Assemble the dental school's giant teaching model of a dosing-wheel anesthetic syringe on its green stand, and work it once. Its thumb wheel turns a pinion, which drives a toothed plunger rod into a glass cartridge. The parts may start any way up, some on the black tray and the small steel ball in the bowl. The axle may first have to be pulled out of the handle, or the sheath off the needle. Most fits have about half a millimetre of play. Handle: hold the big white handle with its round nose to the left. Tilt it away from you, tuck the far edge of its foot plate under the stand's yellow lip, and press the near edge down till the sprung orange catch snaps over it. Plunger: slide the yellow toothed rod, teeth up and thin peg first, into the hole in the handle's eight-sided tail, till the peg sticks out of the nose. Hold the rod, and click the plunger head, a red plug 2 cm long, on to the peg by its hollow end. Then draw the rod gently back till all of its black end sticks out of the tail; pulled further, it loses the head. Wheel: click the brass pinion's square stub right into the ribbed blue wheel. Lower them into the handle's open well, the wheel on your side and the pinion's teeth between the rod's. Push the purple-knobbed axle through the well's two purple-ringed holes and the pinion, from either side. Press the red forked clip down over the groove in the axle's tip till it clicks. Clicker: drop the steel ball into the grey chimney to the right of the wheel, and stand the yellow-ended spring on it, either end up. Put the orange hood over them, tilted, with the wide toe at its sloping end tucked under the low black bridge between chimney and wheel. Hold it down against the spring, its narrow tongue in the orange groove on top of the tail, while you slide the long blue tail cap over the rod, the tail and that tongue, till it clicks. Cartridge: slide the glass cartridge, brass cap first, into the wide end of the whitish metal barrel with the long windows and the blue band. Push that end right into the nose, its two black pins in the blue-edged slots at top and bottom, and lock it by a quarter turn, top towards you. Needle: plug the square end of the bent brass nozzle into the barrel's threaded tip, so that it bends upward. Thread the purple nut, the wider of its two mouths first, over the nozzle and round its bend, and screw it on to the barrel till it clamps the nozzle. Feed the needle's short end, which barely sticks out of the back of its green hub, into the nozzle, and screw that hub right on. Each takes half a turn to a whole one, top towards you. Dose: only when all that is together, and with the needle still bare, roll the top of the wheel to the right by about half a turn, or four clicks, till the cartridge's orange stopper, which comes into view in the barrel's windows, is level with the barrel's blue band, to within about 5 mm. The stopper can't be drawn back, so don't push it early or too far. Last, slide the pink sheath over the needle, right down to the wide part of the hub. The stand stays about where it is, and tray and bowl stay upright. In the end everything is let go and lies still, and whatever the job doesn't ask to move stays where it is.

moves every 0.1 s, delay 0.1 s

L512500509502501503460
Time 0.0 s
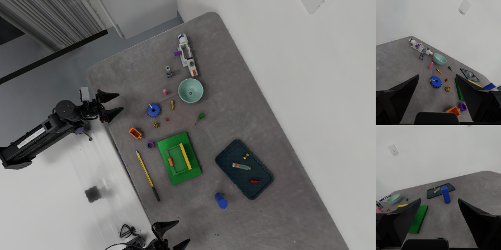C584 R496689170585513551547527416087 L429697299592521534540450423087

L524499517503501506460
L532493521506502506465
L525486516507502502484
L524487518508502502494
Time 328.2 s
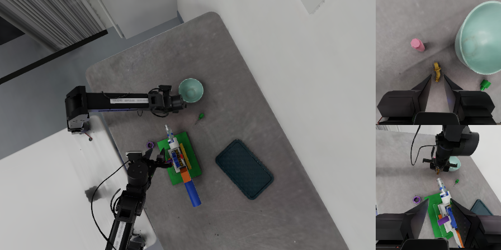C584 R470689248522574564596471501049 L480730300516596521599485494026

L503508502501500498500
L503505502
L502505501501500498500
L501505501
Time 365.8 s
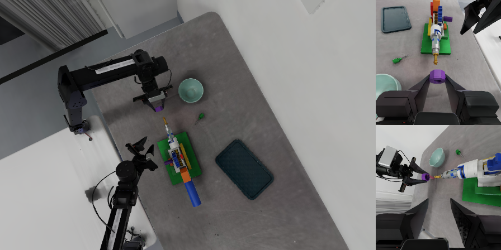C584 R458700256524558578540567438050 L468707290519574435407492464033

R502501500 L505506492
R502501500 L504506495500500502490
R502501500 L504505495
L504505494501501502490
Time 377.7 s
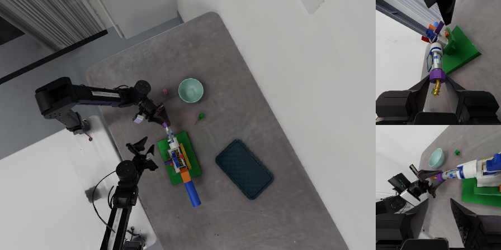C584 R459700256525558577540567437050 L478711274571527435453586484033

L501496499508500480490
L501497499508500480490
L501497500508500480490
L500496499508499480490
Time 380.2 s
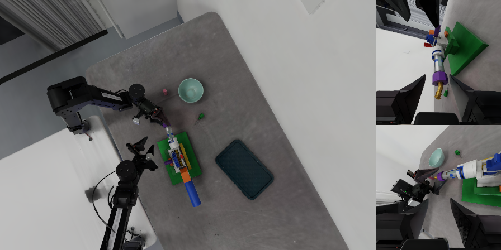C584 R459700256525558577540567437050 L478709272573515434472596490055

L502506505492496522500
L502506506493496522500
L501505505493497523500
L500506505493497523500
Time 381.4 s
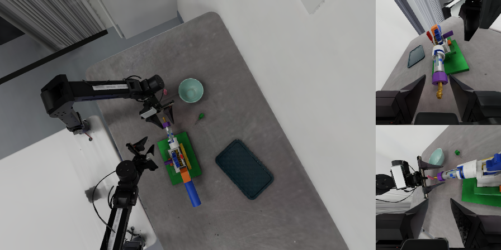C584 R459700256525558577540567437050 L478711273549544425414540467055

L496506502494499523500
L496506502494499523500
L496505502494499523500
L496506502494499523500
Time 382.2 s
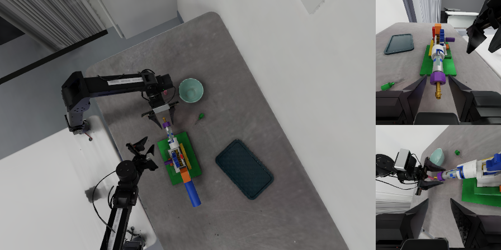C584 R459700256525558577540567437050 L477711272530548417407496464049

L500504504
L500504504
L500504504502500501460
L500504504502500501460
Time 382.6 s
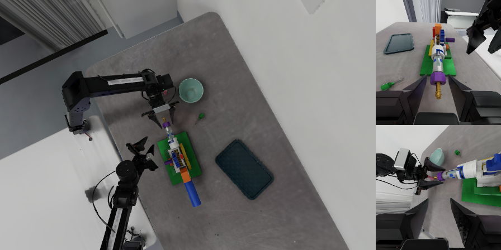C584 R459700256525558577540567437050 L477711272530548417407495464042

L499505503502500501467
L500504504502500500469
L500504504502500500469
L500504504502500500469
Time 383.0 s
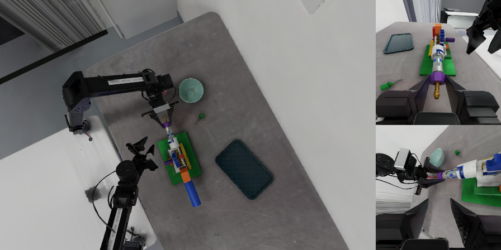C584 R459700256525558577540567437050 L477711272529548417407495464033

L500504504
L500504504
L500504503
L500504503
L500504503
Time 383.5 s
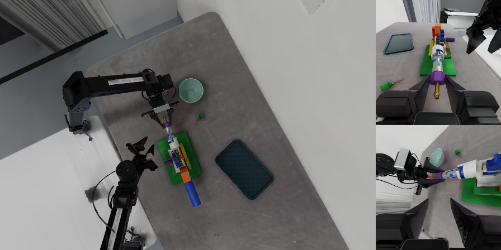C584 R459700256525558577540567437050 L477711272529548417407495464033

L500504503
L500503503
L500503503
L500504502
L500504502
L500504503
L499504503
L500503503
L500504503
L500504503
L500504502
L500503502
L500503503
L500504503
L500504503
L500503503
L500503503
L500504503
L500504503
L500503503
L500500501506500494490
L501497499509500487490
L502498500510499483490
L503498500509500481490
L503498500508500480490
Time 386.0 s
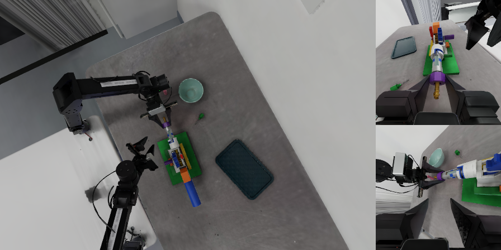C584 R459700256525558577540567437050 L477711272537550422408514464033

L503498500508500480490
L503498500508500480490
L503497500508500480490
L502497500508500480490
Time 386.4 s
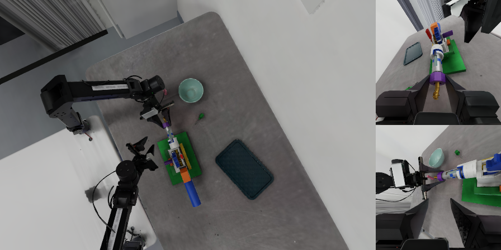C584 R459700256525558577540567437050 L477711272549546426414539467033

L502497500508500480490
L502497500508500479490
L502497500508500479490
L502497500508500480490
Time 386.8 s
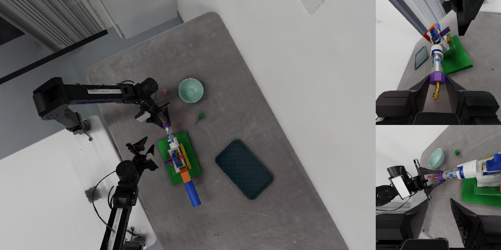C584 R459700256525558577540567437050 L477711272560539431427563472033

L502497500508500480490
L501497500508500480490
L501497500509500480490
L501497500508500479490
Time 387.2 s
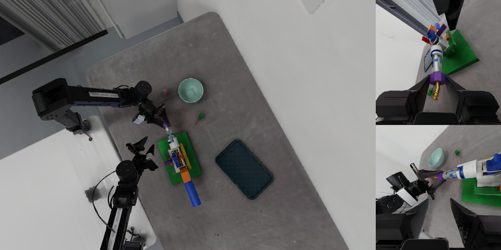C584 R459700256525558577540567437050 L478711272569530434445581480033

L501497500508500479490
L501496500508500479490
L501496500508500480490
L500496500508500480490
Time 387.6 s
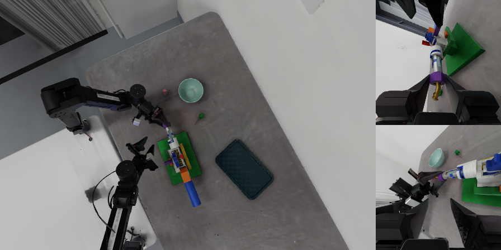C584 R459700256525558577540567437050 L478711272575518436468594489033

L500496501508500480490
L500496500508499480490
L499496501508499480490
L500497501505499487490
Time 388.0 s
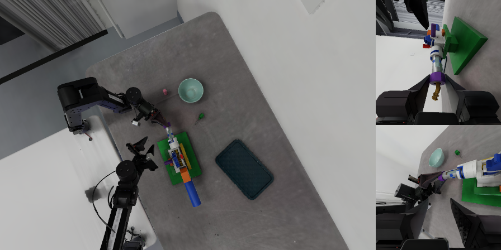C584 R459700256525558577540567437050 L478710272577505436492600499033

L500497500502499494490
L500497501
L500498500
L500498500
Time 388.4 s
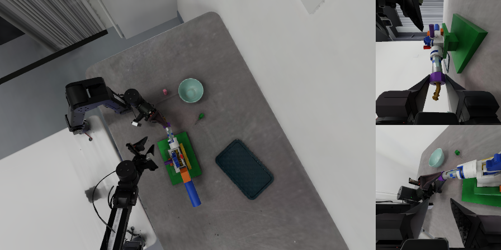C584 R459700256525558577540567437050 L478710272577501437500600502033

L500498501
L500498501
L500498501
L500498500
L500498500
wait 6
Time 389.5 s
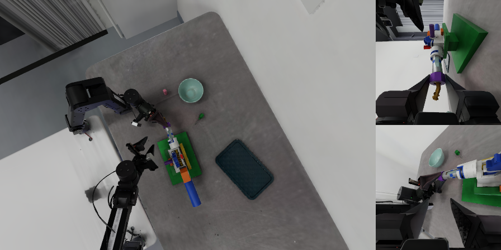C584 R459700256525558577540567437050 L478710272578501437500600502033

L500499500500500500519
L500499500500500500519
L500499500500500500515
hold
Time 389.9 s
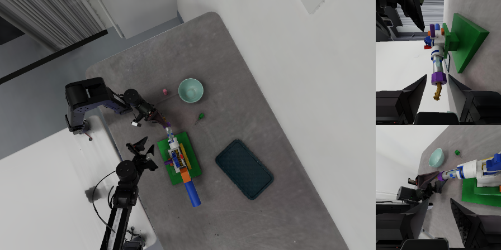C584 R459700256525558577540567437050 L478709272578501437500600502049

hold
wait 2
L501502501495500508500
L501502502491499515500
L501503502490499520500
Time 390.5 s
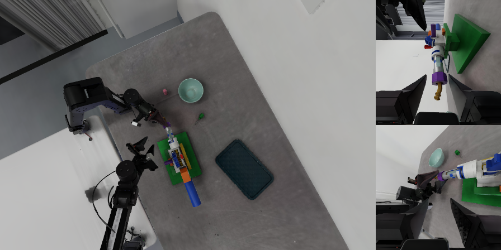C584 R459700256525558577540567437050 L478709272578503437496600499050

L501505502491499522500
L501506501491500522500
L500506501491500522500
L499506501492500522500
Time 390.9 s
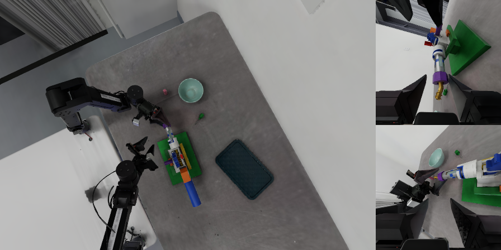C584 R459700256525558577540567437050 L478709272576515437471595488050

L499505501492500522500
L499505501492500522500
L498505500492500522500
L498504500492500522500
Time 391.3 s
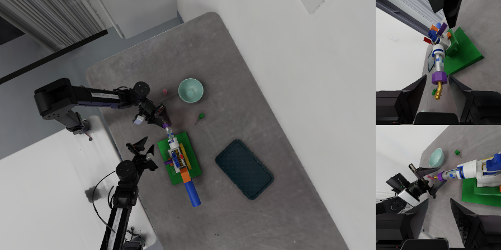C584 R459700256525558577540567437050 L479710272570528435447582479050

L498504500492501522500
L497503499491501521500
L496503499491501521500
L496504499491501522500
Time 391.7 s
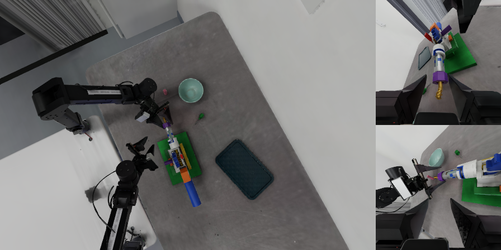C584 R459700256525558577540567437050 L478711273561539431428563472050

L497503499491501522500
L496503498491501521500
L496503498491501521500
L496502498491501521500
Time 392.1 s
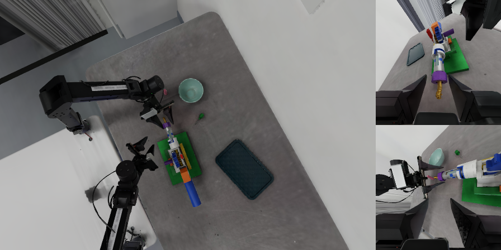C584 R459700256525558577540567437050 L478711273549547427414538466050

L496501498491501521500
L496501498491500521500
L495501497491500521500
L496501498494501514495
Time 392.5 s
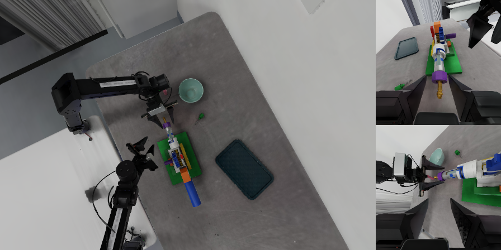C584 R459700256525558577540567437050 L478711273537550422408512464050

L496501498497501507495
L498500499
hold
hold
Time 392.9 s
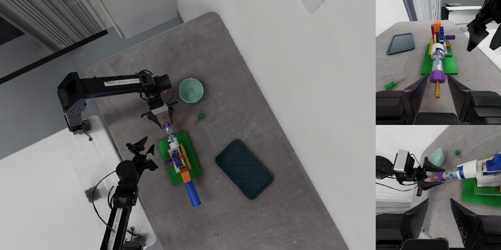C584 R459700256525558577540567437050 L477712272532551420407501463046

hold
L501499499499500499460
L501500499499500499460
L501500499499500500469
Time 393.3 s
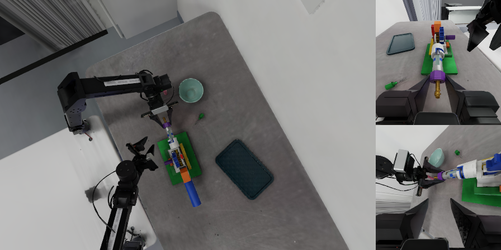C584 R459700256525558577540567437050 L477712272532551420407502463033

L500499499499501500469
L500499499499501499469
hold
hold
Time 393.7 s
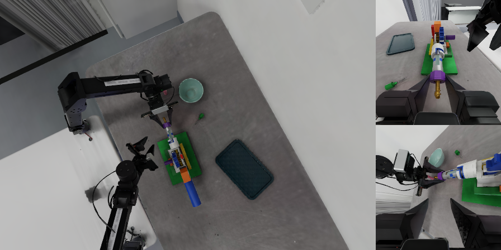C584 R459700256525558577540567437050 L477712272532551420407501464033

hold
hold
L501498499505499494490
L501497500511497488490
L502498501512497484490
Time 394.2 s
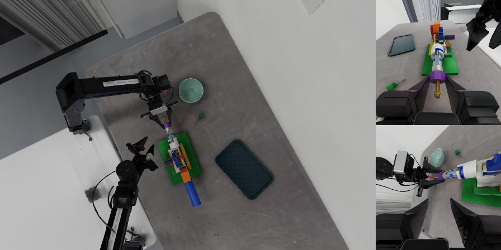C584 R459700256525558577540567437050 L477712272535552422407508464033

L503498501509498482490
L503498501508500481490
L502498501508500480490
L502498501508500480490
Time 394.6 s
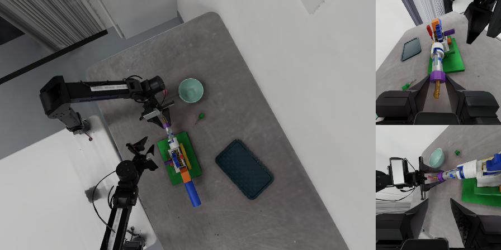C584 R459700256525558577540567437050 L477712272548551429413533464033

L502497500508500480490
L502497500508500480490
L502497501508500480490
L502498501508500480490
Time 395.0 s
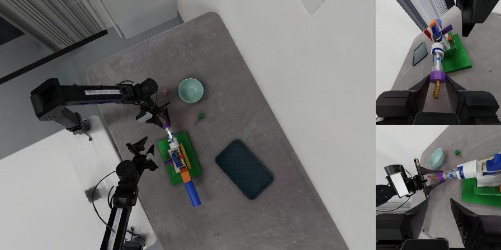C584 R459700256525558577540567437050 L477711272560544434424557469033

L502498500508500480490
L502498500509500479490
L500500500500500500490
L500500500500500500490
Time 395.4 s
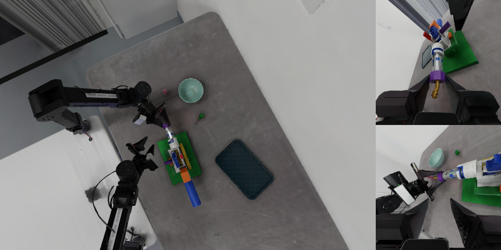C584 R459700256525558577540567437050 L478711273569536437437572472033

L499501499
hold
hold
hold
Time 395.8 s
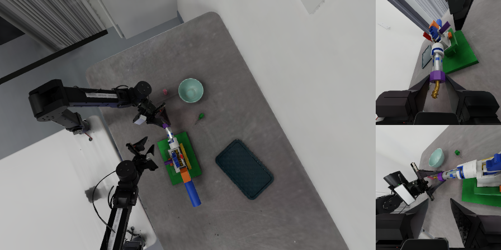C584 R459700256525558577540567437050 L478711273569536437437573473033

L500499500504499493490
L501498500509499486490
L500500500500500500490
L500500500500500500490
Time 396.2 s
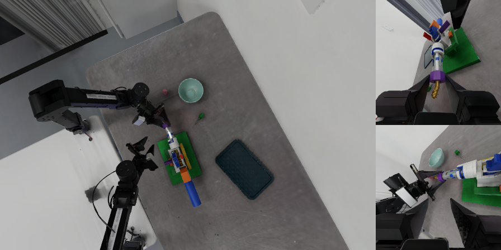C584 R459700256525558577540567437050 L478711273572533439441576473034

hold
hold
hold
hold
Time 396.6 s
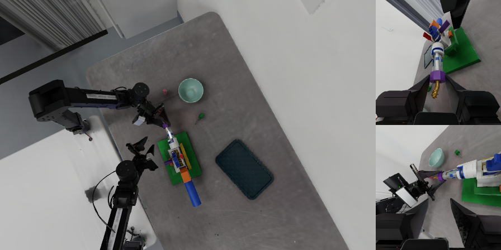C584 R459700256525558577540567437050 L478711273572533439442577474034

L500500500500500500517
L500500500500500500517
L500500500500500500514
hold
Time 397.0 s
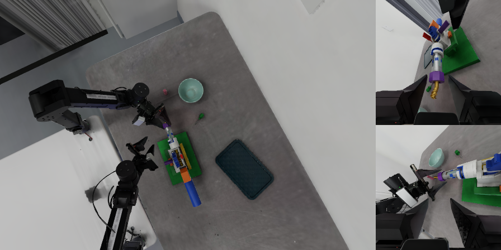C584 R459700256525558577540567437050 L477711272572533439442577474048

hold
hold
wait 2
R500496495504500507485 L494495499
R501492490509500513485 L488490497
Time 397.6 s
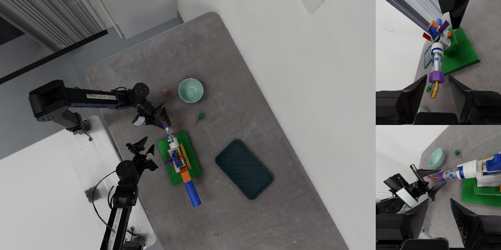C584 R459700255524558578539567437047 L477711272571533439442577474049

R500488487513500517491 L483482496499498502500
R499486487514499518500 L482478496498497504500
R498486487514498518500 L490480499495492510500
R499486486514498518500 L498486501493488515500
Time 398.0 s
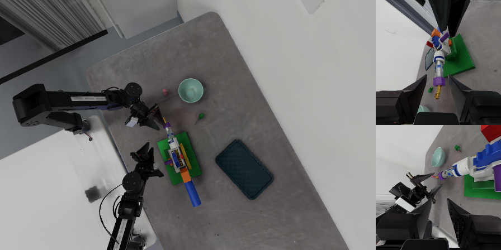C584 R460696250514550585524582448036 L472704270572534439440575472049

R498485485515497518500 L505489503492485518500
R498484485515496517500 L509488505492484518500
R498482484515495517500 L512490506492484517500
R498482484515494517500 L513492506492484517500
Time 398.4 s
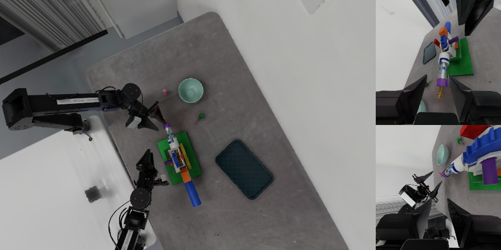C584 R461692244503536593506593464036 L473699271573543447433559455049

R498481482515493517500 L514494507493483516493
R497480481515492516500 L515495507493483516493
R497478479515491515500 L517497508493482516500
R497477477515490515500 L517498508493482515500
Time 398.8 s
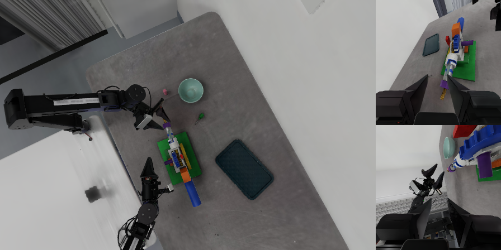C584 R462686238492518598487597481036 L479696272572554457433541438043

R497476474514487513500 L517499508493481514500
R496475472514485512500 L517500508494481513500
R495483481509489507500 L518500508494480512500
R494491491504494503500 L518500508494479512500
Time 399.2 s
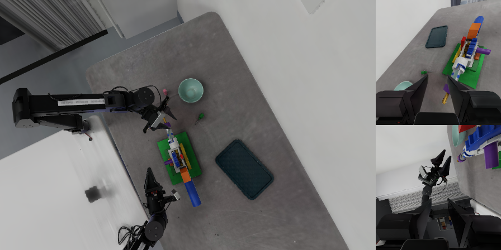C584 R462678229478499598473596495036 L485696274570563468442524422043

R495498497501497501500 L519499508495479511500
R497500498 L519499508496479510500
R497500498 L518499509496478509500
R497501498 L518500509496477509500
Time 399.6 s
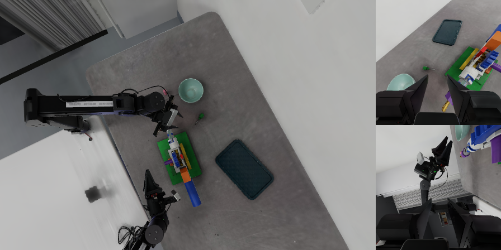C584 R462676228475496597471596496036 L493696276567572480460512409043

R497501498 L518500509496477508500
R497501498 L518501509497477507500
R498501498 L518503509498477505500
L518504509498476505500
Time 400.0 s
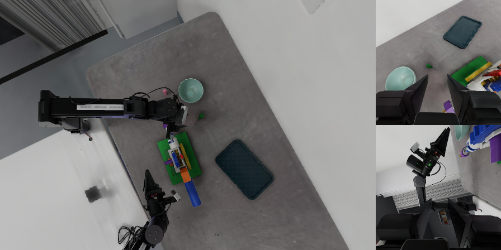C584 R461677228475496597471596496036 L500697277563578494485505401043

L517506509499476504500
L516508509499475503500
L514511509500475501500
L513513509500475500500
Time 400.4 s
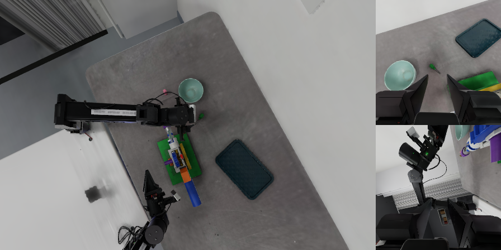C584 R461677228474496597471596496036 L506700279557581509513502401043

L511514509501475499500
L510514509502475498500
L508515508503476497500
L508515508503476495500
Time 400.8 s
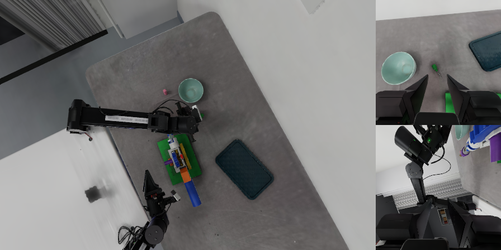C584 R461677228474496597471596496036 L510707280552581525540503408043

L507515508503476494500
L507515508504475493500
L507514508505476492500
L506514509505477491500
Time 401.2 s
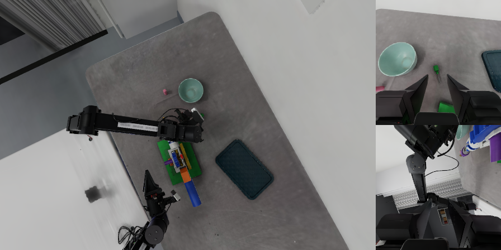C584 R461677228474496597471596496036 L512714281547578542564502423043

L503507508504484494500
L503505509503489495500
L504505509503493496500
L505507508504494497500
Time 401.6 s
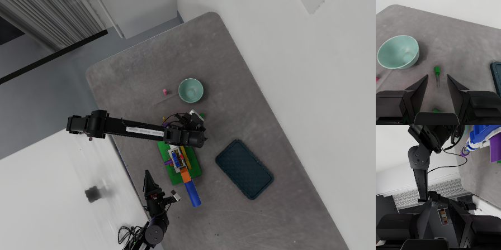C584 R461677228474496597471596496036 L513718282544574551576500435043

L504507508504494497500
L503505508504495497500
L504503507503495497500
L503504507503495497500
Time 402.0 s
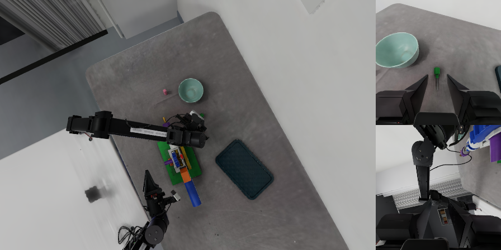C584 R461677228474496597471596496036 L514722283543573554579499438043

L502505507503495498500
L502501507504497498500
L501500506503498499500
L501498506503498499500
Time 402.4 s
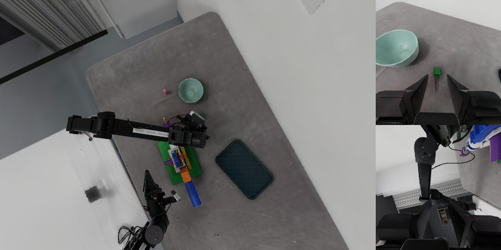C584 R461677228474496597471596496036 L515724284542572555580498441043

L500498505503498499500
L500498505503498499500
L500498505503498499500
L500498505503498499500
L500498505503498499500
L500498505503498500500
L500499504
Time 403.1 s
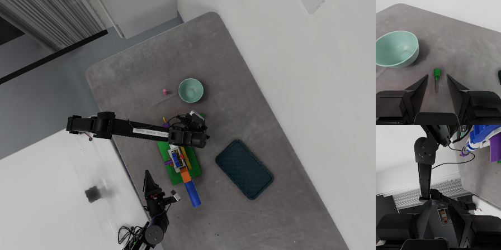C584 R461677228474496597471596496036 L515723284543571556581498441043

L500500502
L500499502
L500499502
L500499502
L500499502
hold
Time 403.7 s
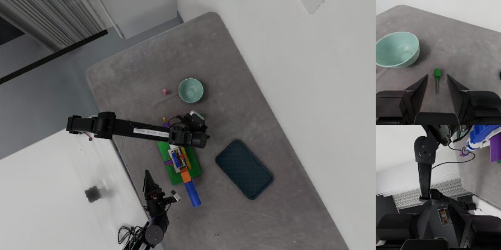C584 R461677228474496597471596496036 L515723285542570557581499442043

hold
hold
L502508504500500500494
L504514506500501500494
L504514506
